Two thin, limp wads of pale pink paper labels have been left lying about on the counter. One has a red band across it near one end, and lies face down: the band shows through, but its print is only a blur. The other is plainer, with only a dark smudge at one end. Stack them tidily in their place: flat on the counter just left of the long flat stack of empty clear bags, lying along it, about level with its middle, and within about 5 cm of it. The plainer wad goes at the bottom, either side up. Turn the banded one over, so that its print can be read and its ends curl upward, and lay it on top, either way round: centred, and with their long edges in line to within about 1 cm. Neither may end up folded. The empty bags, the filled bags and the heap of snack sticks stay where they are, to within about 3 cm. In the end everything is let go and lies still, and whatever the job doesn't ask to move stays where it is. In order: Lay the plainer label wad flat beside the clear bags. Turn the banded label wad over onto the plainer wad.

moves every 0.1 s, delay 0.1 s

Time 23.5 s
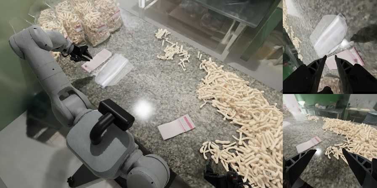C561 R584700276523559577595501470082e505702204 L418719440547586517414549488029e400611370

L561502485502535516500e536489508
L564506481503538516500e540491508
L565510476503540515500e542494508
L565514470503542515500e544497508
L566518465503544515500e545500507
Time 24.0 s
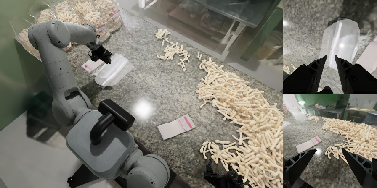C561 R584700276523559577595501470082e505702204 L450722430525597497418523552029e419607373

L567522460503545514500e547504507
L567524455503546511500e547507506
L565526448502547509500e547510504
L564527442501546507500e546513502
L563528435501546505500e545515501
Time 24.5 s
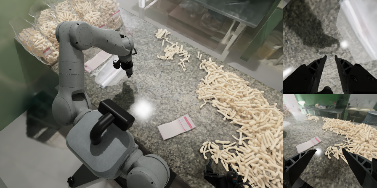C561 R584700276523559577595501470082e505702204 L483733407501600493480507598029e441610375

L560528429500545503500e542517499
L556525423499543500500e540518497
L551522419498541498500e537519496
L545519417497539496500e534519495
L540515417496536495500e531519494
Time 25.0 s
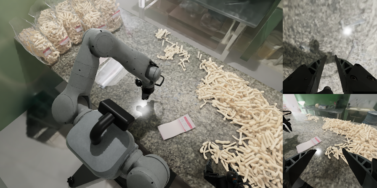C561 R584700276523559577595501470082e505702204 L511744369498600494554506584029e459618374

L534510419495532494500e527518493
L529506422495528493500e524517493
L522503429495524493500e520515493
L516500438495521494500e517513494
L512499450496516495500e513511495
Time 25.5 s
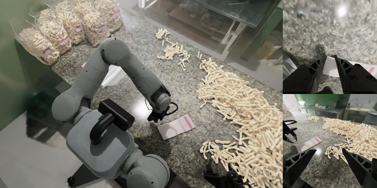C561 R584700276523559577595501470082e505702204 L524746334505599486587502549029e470625371

L508498463497511496500e509508496
L504499478498507498500e505505498
L502500491499503499500e502502499
L501500497
hold
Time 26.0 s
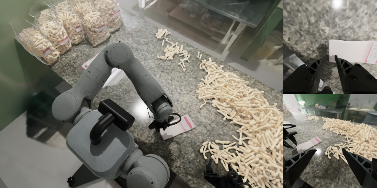C561 R584700276523559577595501470082e505702204 L526746323507598482592500540029e474628369

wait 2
L501502499
L501505499
L500507499
L500507500
L501506500
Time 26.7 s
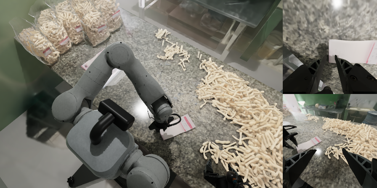C561 R584700276523559577595501470082e505702204 L526748323507598482592500540029e475629369

L501507500e506500494
L501508499e507499493
L501507500
L501507500
L501508499
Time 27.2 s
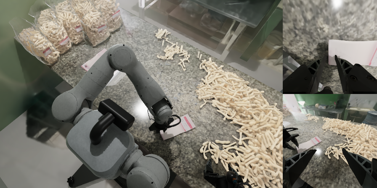C561 R584700276523559577595501470082e505702204 L527751322507598482592500540029e477630367

L501507499
L501505500
L500504500e503499496
L500502500e503498496
L500500501
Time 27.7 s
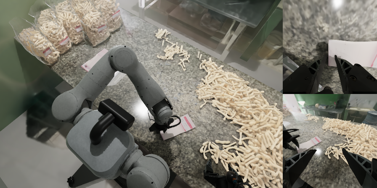C561 R584700276523559577595501470082e505702204 L527752322507598482592500540029e477631367

L499499501
hold
L500500501
L500502501
L500503500500500500471
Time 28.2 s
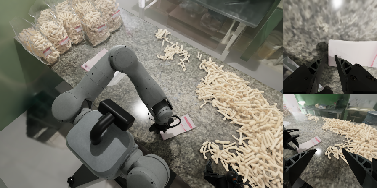C561 R584700276523559577595501470082e505702204 L527752322507598482592500540029e478630366

L500503500500500500471
L498502499500501501484
L498502499500501501492
L498502499500500501492
L498502499500500500492
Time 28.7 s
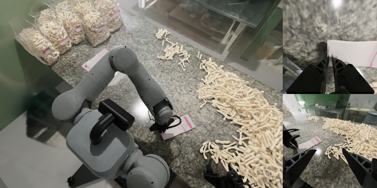C561 R584700276523559577595501470082e505702204 L528752322508598482592500539009e478630366

L498501499
L498501499
L498501500
L497501500
L500500500
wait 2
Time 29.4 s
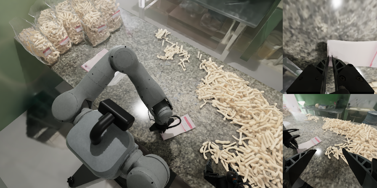C561 R584700276523559577595501470082e505702204 L528752322508598482592500539009e478630366

hold
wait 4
L502493501501500499492
L505485502501500498492
L517469507502500494492
L527458512504499491492
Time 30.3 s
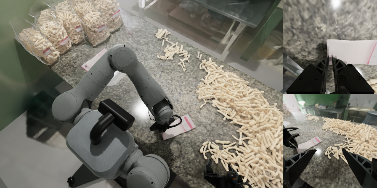C561 R584700276523559577595501470082e505702204 L530747323511598484592496539009e476626366

L536454517505499488492
L539455518506500486492
L542455520506500485492
L543454520506500485492
L545455520507499485492
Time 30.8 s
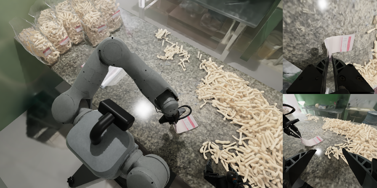C561 R584700276523559577595501470082e505702204 L549726331532594493589472537009e471616364

L545456520507499484492
L544457520506500484492
L543458519506500485492
L536452518506498487492
L528448514505497489492
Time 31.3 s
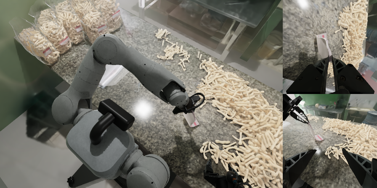C561 R584700276523559577595501470082e505702204 L570705341555584503578447534009e467611362

L509457514503491493492
L492468516502484496492
L484478513501482497492
L485481511501482496492
L485483512502482497492
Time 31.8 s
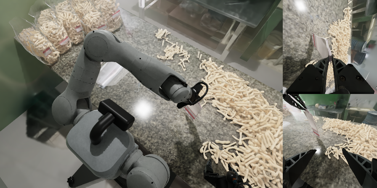C561 R584700276523559577595501470082e505702204 L567690349558578523562440550009e463605359

L485483512502482498492e493483484
L485482512502483497492e493478476
L485480514504483497492
L484482514503482498492
L485483513503482498492e497480464
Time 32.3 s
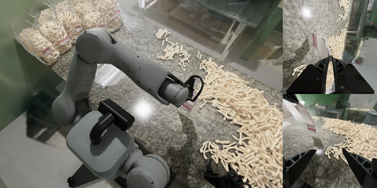C561 R584700276523559577595501470082e505702204 L559683356549576543540437566009e460598351

L486482513503482498492e498477454
L486478517506482498492
L487480516505482498492
L487483514504483499492
L492486510503488499492e501494468
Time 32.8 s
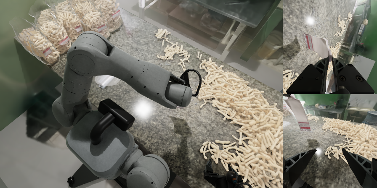C561 R584700276523559577595501470082e505702204 L551677362533573560516434573009e460592336

L495489507502493499492e500495474
L498492504502496499492
L500496502
L500498500
L500498500
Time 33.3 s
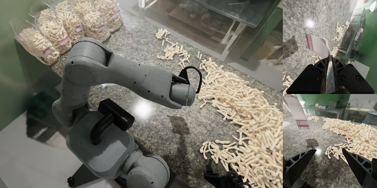C561 R584700276523559577595501470082e505702204 L549674364529572563511432573009e460591328

L500498500
hold
hold
hold
hold
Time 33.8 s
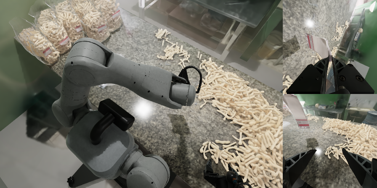C561 R584700276523559577595501470082e505702204 L549674364529572563510432572009e460590328

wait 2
L499500502499499500492e499500502
L497502507496496499492e499500506
L494506514491492498492e498501511
L492508520486487496492e497501515
L490510525482483494492e496502519
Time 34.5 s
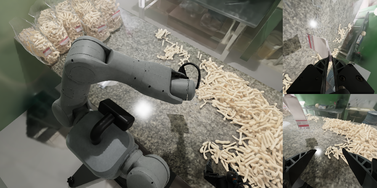C561 R584700276523559577595501470082e505702204 L547676368525578557501441581009e459591332

L489512530479479492492e495503524
L488513535477476490492e495504527
L489514539475474488492e493506530
L489513543474471486492e492508533
L489512549473469484492e491510535
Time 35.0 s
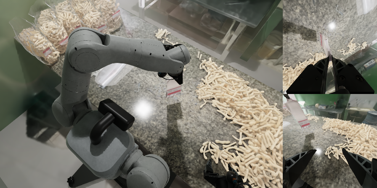C561 R584700276523559577595501470082e505702204 L542683385522593530455483588009e456593344

L488511557474467482492e490512536
L485510567475465481492e488515537
L481510575477464479492e487517537
L474509585481463478492e485519536
L464509593484462479492e484521534
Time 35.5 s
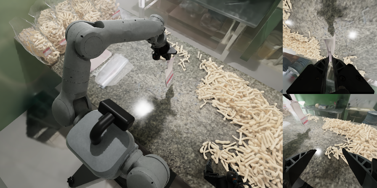C561 R584700276523559577595501470082e505702204 L535687418546588509417539541009e450600362

L453510598487462479492e483522533
L440511601491462481492e482523530
L427511600495463483492e481523527
L417510595499465484492e481523524
L409510587501467486492e481523522
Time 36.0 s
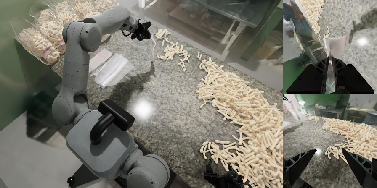C561 R584700276523559577595501470082e505702204 L505690468562571535431570480009e442611376

L404508577503469489492e481522519
L404505566505472492492e482520516
L408503554506475494492e483519513
L415500544506479495492e485517511
L426499533506483497492e487515509
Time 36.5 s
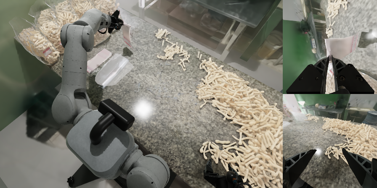C561 R584700276523559577595501470082e505702204 L460691500548557567459582459009e434620383

L439498524505486499492e490512506
L456498516504490499492e493509504
L474498510503495499492e495506503
L489499504e498503502
L498499502
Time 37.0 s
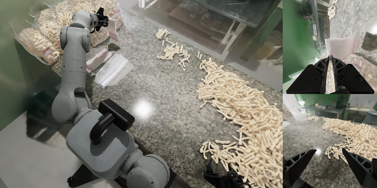C561 R584700276523559577595501470082e505702204 L440690507538552576467585458009e430624386

hold
hold
hold
hold
hold
hold
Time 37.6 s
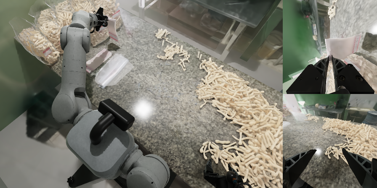C561 R584700276523559577595501470082e505702204 L440690508538552577467585459009e430624386

hold
L498505497
L496510495
L494515493499500502492
L495515493
L495515493
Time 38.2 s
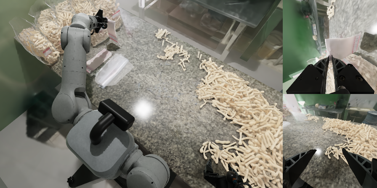C561 R584700276523559577595501470082e505702204 L439694506538552577467585459009e430625386

L495515493
L494515493498500501492
L495513494
L493509492
L490507489
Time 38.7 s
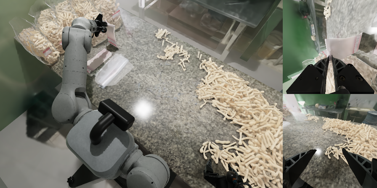C561 R584700276523559577595501470082e505702204 L437700503538553576466584458009e431625386

L489505488499500501492
L491503488498500502492
L491503488
L491502488
L491503488
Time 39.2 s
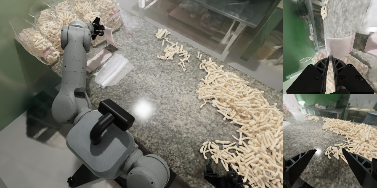C561 R584700276523559577595501470082e505702204 L432701497537555575465583457009e431622385

L491504488499500501492
L494503492
L494502492499500501492
L493502490
L491503488498500501492
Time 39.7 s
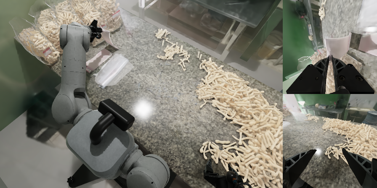C561 R584700276523559577595501470082e505702204 L428703492536556575464582456009e430620384

L491504488
L491503489
L490503488499499501492
L490503488
L491503488499500501492
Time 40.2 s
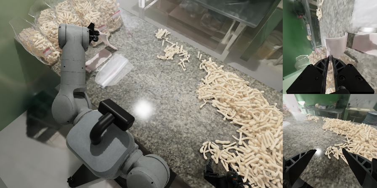C561 R584700276523559577595501470082e505702204 L423704487535558574463581454009e430618383

L494502492
L494502492
L493503490499500501492
L491506488
L492505488499500501492
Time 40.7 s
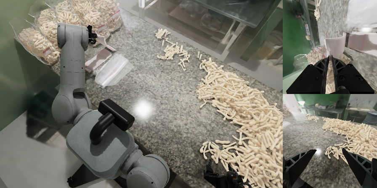C561 R584700276523559577595501470082e505702204 L420706482534559573462580454009e430617382

L491505488
L490504488498500501492
L490505488
L490505488
L490507488499500501492
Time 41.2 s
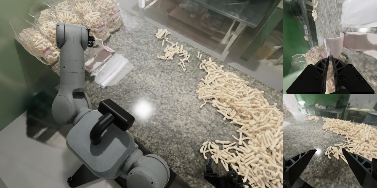C561 R584700276523559577595501470082e505702204 L416708477534560572461579452009e429616381

L490509489
L491509489498499501492
L490511488
L490510488
L490510488498500501492
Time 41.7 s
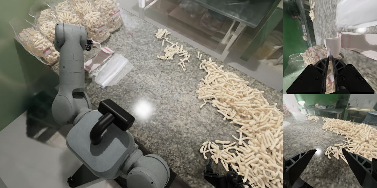C561 R584700276523559577595501470082e505702204 L412711472533562571460578451009e428616382

L490511488
L490510489498500501492
L493508492
L493507492
L493509490499499501492
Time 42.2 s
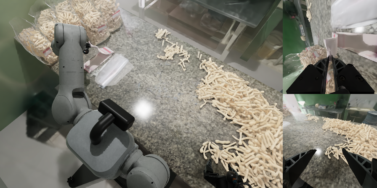C561 R584700276523559577595501470082e505702204 L409714468533563570458576450009e427617382

L490512488
L491511489498500501492
L490512488
L491511488
L490512488498499501492
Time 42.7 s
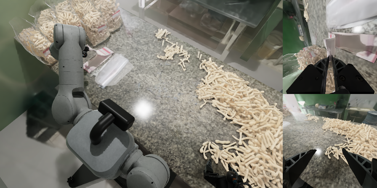C561 R584700276523559577595501470082e505702204 L405719463532565569458575449009e426618383

L490512488
L494508492
L494509493498500501492
L494512493
L493514492498500501492
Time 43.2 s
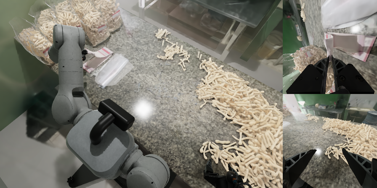C561 R584700276523559577595501470082e505702204 L401723460530567568457573448009e424620384

L494515491
L494514492499500501492
L494514491498499501492
L494515491
L494515491498500501492
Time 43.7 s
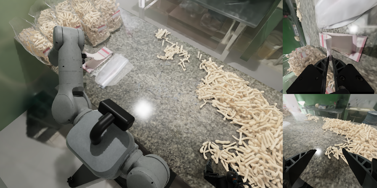C561 R584700276523559577595501470082e505702204 L399729457529568567456572446009e422623385

L495510493
L496509495
L495512494499500501492
L494515492
L494514492498500501492
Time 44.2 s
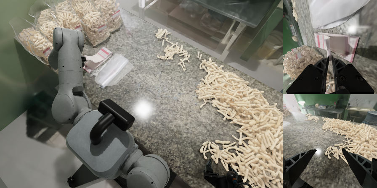C561 R584700276523559577595501470082e505702204 L397735454528570566455570445009e421626386

L494514492497500501492
L494514492
L494515491498500502492
L493515491
L496510494
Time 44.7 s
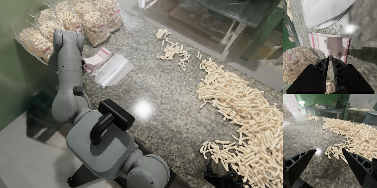C561 R584700276523559577595501470082e505702204 L394741451527572564453568443009e419630387

L496509494
L496510495
L497508495499500500514
L498504497499500500514
L499501498499500500511
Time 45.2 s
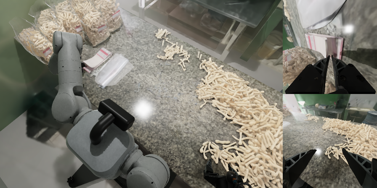C561 R584700276523559577595501470082e505702204 L393744449527572564453568443020e417632388

L499501498
L499501498
L500501498
L500501499
L491482489500500500509
